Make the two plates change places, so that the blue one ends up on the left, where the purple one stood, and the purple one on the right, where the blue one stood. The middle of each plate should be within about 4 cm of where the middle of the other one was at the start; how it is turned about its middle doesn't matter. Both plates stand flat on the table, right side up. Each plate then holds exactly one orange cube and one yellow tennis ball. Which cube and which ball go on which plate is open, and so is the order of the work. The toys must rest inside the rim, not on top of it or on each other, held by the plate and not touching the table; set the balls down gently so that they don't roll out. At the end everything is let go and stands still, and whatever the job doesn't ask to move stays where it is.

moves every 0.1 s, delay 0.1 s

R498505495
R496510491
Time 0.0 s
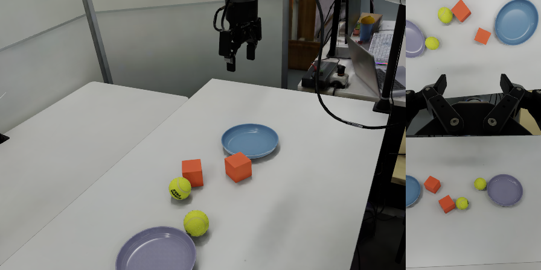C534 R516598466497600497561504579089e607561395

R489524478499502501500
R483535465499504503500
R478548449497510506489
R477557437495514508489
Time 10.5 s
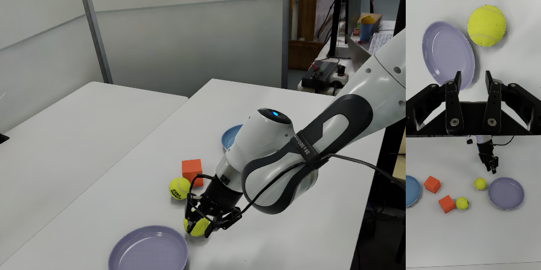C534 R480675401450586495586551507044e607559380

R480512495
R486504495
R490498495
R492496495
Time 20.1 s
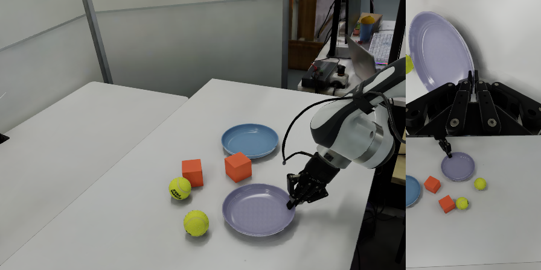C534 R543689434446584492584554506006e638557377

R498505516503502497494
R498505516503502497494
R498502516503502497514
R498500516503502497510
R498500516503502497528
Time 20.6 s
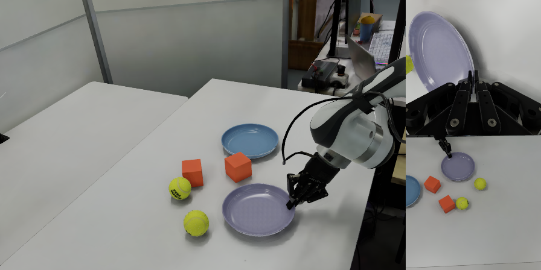C534 R543689434446584492584554506011e637557377

R498499516503502497518
R498499516503502497517
R497498516503502497500
R497498516503502497500
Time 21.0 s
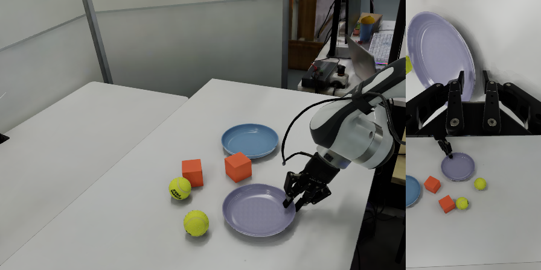C534 R543689434447584492584554507034e637557377

R497498516503502498500
R497498516503503498500
R497498516503503498500
R497498516503503498500
R497498516503503498500
R497498516503503498500
R499492514502502498500
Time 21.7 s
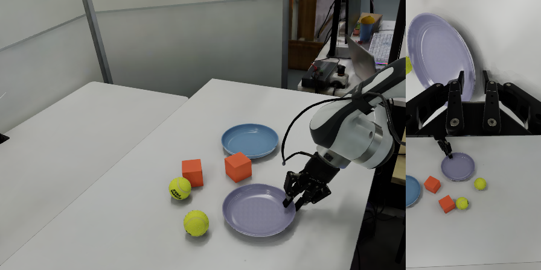C534 R543689435447584493584554507034e637557377

R502486511501502498500
R507477513
R510468513
R511466533499500500500
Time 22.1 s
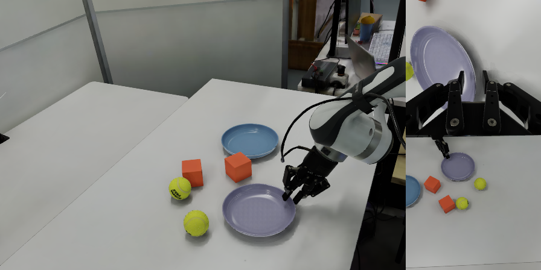C534 R544686440449586496586551507034e637557376

R511468551
R509476571499498499500
R507486585499497497500
R504496595499495495508
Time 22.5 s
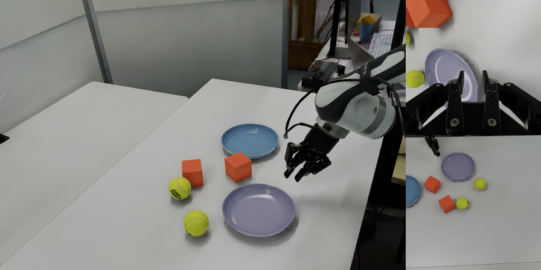C534 R547676454449586497586551507034e637557375

R502504601499494493508
R501510604499493492509
R500512605499492492500
R500513603499492493500
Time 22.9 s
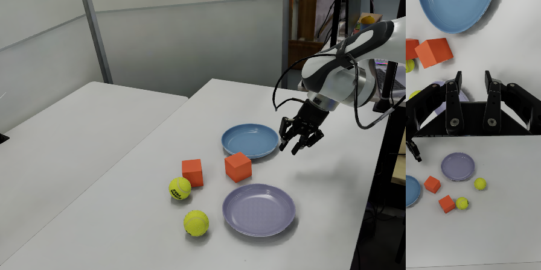C534 R549674482453588496588547509043e623558390

R499512602499493494500
R499512590499494495500
R498511579500495497500
R497510557500495498500
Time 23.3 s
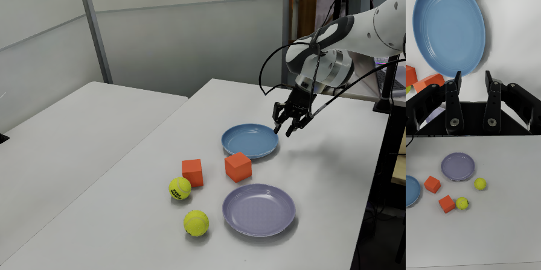C534 R550677509458590494590543511043e609564408

R495509540500496500500
R494504523500496501500
R494499513500497502500
R495495506500497502500
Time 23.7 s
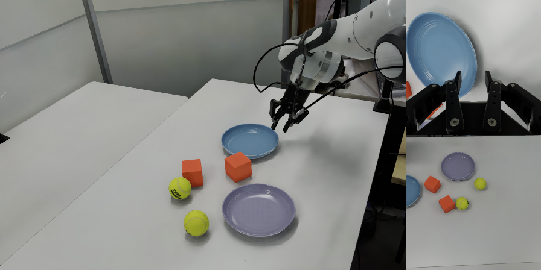C534 R550681520460592494591540512043e603571418

R496493503500497502500
R497492502500497502500
R497493502500498502500
R498494502500498502500
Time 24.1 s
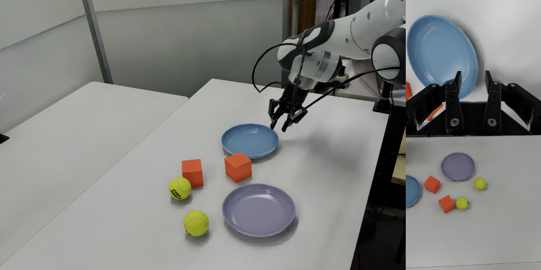C534 R549681521461592493591540513043e602572419

R498495501500498502500
R498495501500498502500
R498495501500498502500
R498495501500498502500
R498495501500498502500
R498495501
R499496501
R499498501
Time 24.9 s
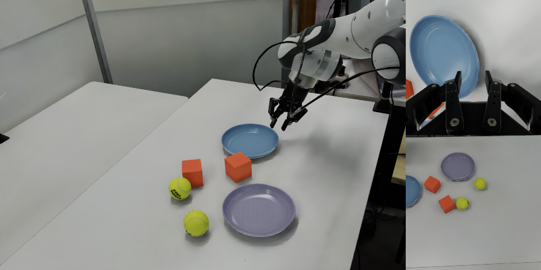C534 R549680522459591493590541514043e602572419

hold
hold
R499502500
R499502500
R499502500
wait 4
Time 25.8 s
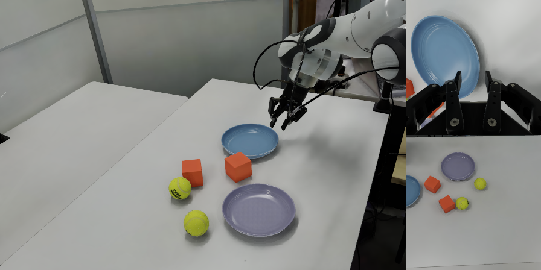C534 R548680522459591493590542515043e602572419

R497505501
R495510503
R494519503
R494525503
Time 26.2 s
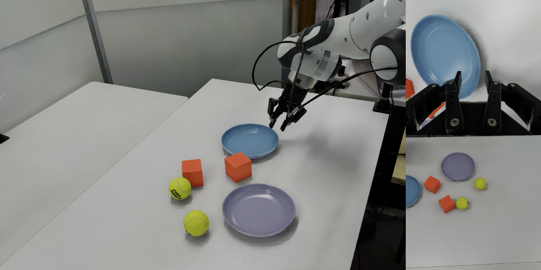C534 R548681521459591492590542514043e601572420

R495526504
R496523504
R497517502
R498511500
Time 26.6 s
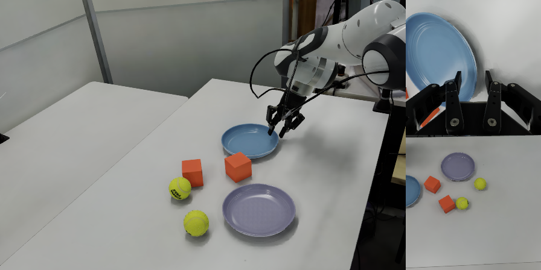C534 R547688521459591491590542514043e599575422

R498505500502500501460
R499502500502500501460
R499501500501501501460
R499501500501501500475
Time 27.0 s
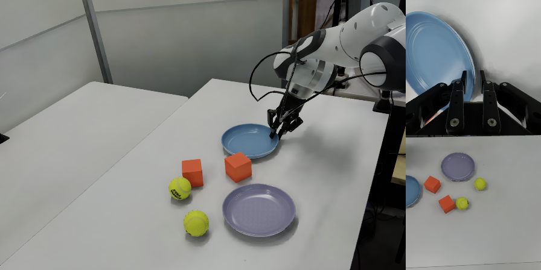C534 R546690521459591491590542515017e598576423

R499501500501501500491
R500501499501501500494
R500501499501501500494
R500501499501501500494
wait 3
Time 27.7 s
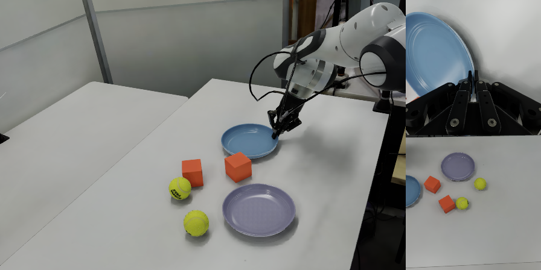C534 R546690522459591491590542515006e598576423

hold
R501501498
R502501498
R502501497
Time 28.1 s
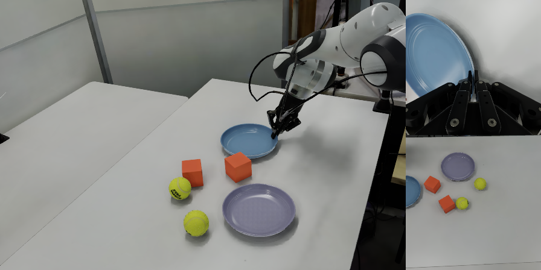C534 R546690522459591492589542515006e598576423

R502501498
R502501498
R502501498
R502501498
R502501498
R502494498
R502487498
R502467498
R502447498
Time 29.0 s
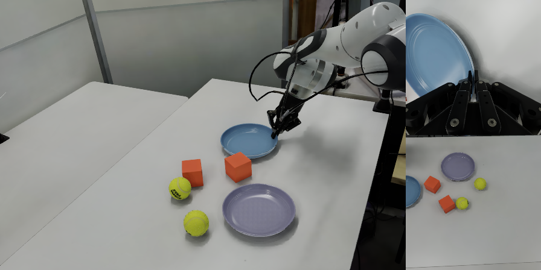C534 R546689522458591493589542515006e599575422

R499430492
R496420486
R487433469
R478450454
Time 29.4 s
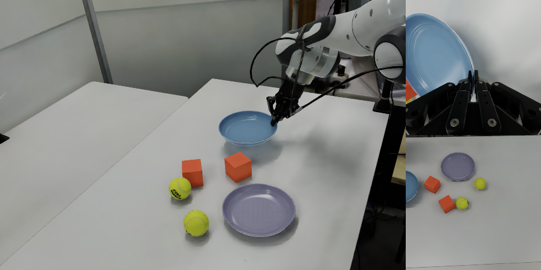C534 R545676522458591494589542515006e603571418

R469472437
R464487425
R462494422
R463495420
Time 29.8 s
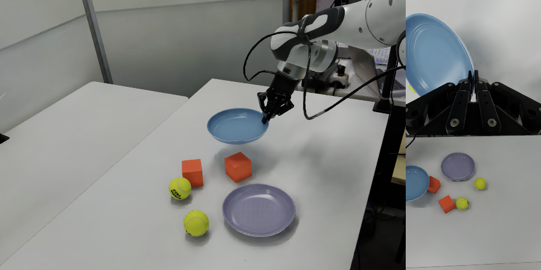C534 R534665505458590493589543515006e607564406

R464494421
R466492422
R466491423
R466491424
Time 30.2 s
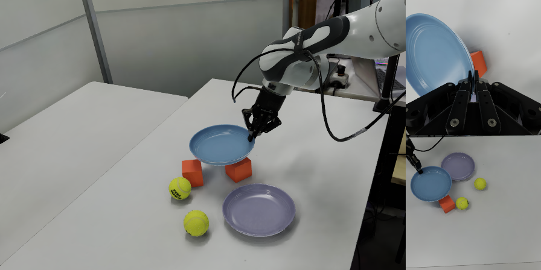C534 R522666485459591492589542516006e611560397

R466492425
R465492426
R465493427
R464493428
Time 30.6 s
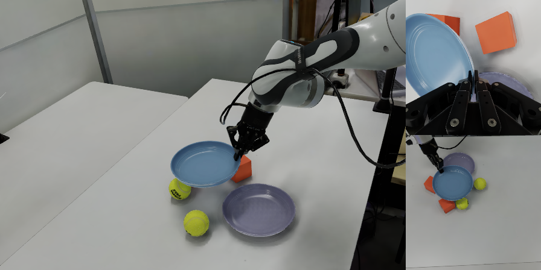C534 R508665459459591492589542516006e615558389

R463493429
R463494430
R462495431
R461497431
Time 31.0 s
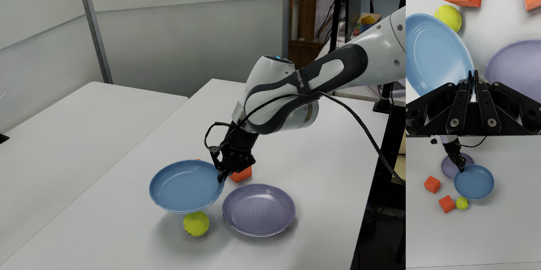C534 R496665436459591492589542516006e615557384

R461503432
R460508433
R460522438
R460533442
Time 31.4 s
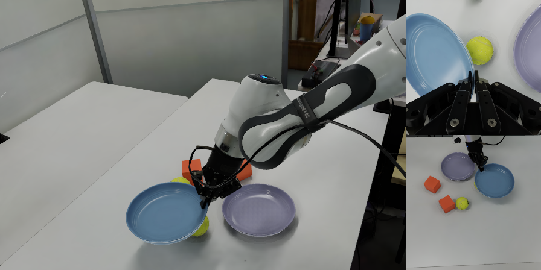C534 R485666413458590493589543516006e612558382

R466546456
R472554469
R479550485
R485544496
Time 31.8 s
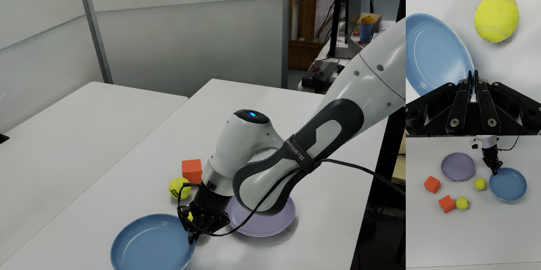C534 R478678398458591493589542516006e603560382

R488532501
R489522502
R489512501
R488507500
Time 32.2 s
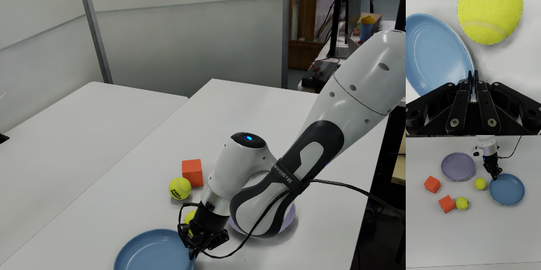C534 R477689397459591494590541516006e595563384

R490505500
R491504500
R491504500
R492504500
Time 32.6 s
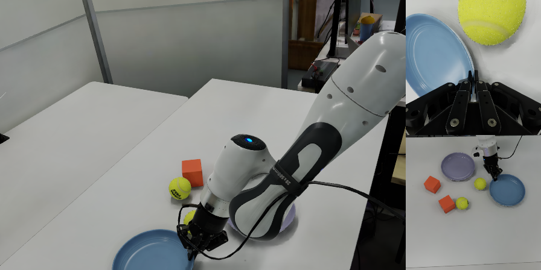C534 R476690397458591494589542515006e593564385

R492504500
R492504500
R492504500
R492504500
R492504500
R494503500
R498503499
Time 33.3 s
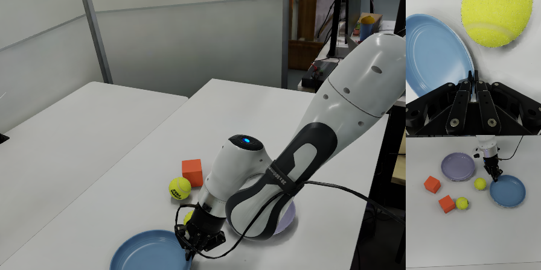C534 R474690398458590493589543514006e592564385

R500503499
R502503499
R502503499
R502501499500499498514
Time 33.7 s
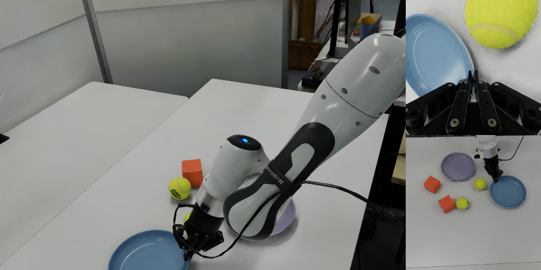C534 R474690398458590493589543514006e592564385

R502499499500499498510
R502499499500499498528
R502498500500499499518
R502498501500500499517
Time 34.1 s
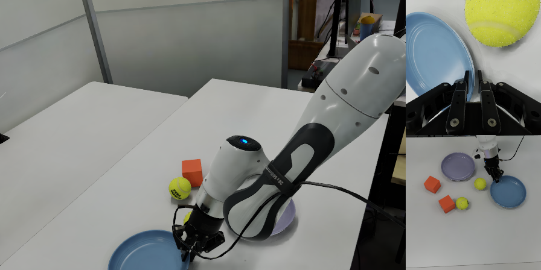C534 R474690397458590493589543514024e591565385

R502497502
R502497502
R502497502
R502497502
R502497502
R502498501
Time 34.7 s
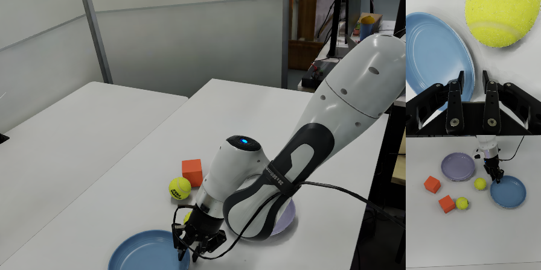C534 R474690397458590493589543514034e591565385

R502498500
R502498500
R504491500
R506485500
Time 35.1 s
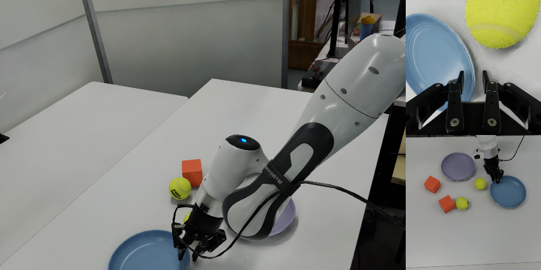C534 R474690397458591493589542514034e592564385

R514471503
R522459505
R543457516
R564459525501500501500
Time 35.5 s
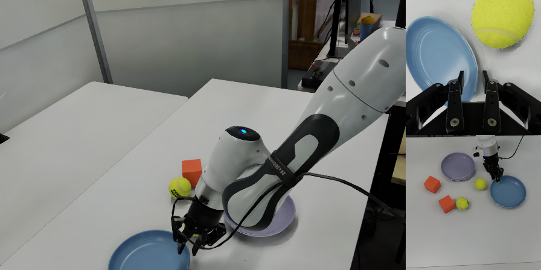C534 R474684399458591492589542514034e597563384

R584470534500499502505
R595479539500499503505
R600487541500499504508
R600492541500500505500
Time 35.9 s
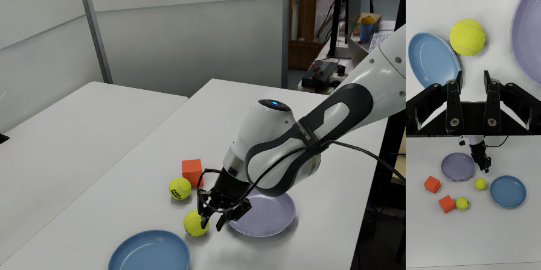C534 R492675410456590492589545514039e614558381

R599495539500500505505
R598497538500499506500
R594499536500499506500
R590501534500499505500
